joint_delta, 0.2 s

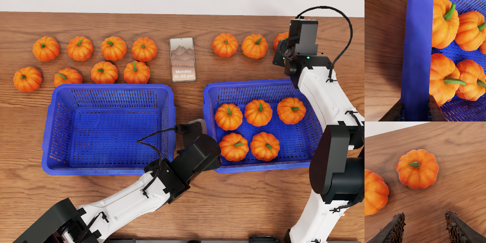R joints 0 119 91 -20 15 11, 549 -290 124, 64 -26 -72, -31 -95 6, 35. L joints -52 89 44 -1 -6 -62, 269 -49 92, 53 -45 -72, 6 -82 56, 17. Camera 46 35 896, 35 -1 -94, 1 -100 1

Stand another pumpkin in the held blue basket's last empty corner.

R512685761400610559501 L499502505489502500483
